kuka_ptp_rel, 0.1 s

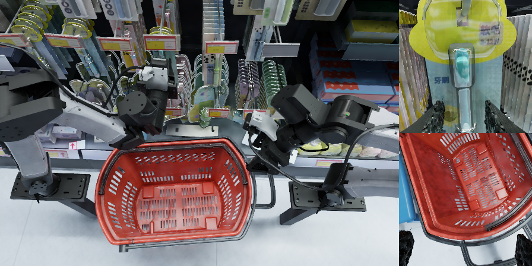R joints 62 55 45 -51 -20 -1, 60 -166 568, -9 57 -82, 91 -30 -30, 82. L joints -69 107 44 78 -65 15, 288 80 640, 99 -7 9, -7 -100 -2, 36. Camera -206 -25 1222, 45 0 -90, 3 -100 2

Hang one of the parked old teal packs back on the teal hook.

R: GRIP(81.6)
L: PTP_REL {A1 0.00, A2 0.06, A3 -0.02, A4 0.07, A5 0.01, A6 0.00}
L: GRIP(36.8)
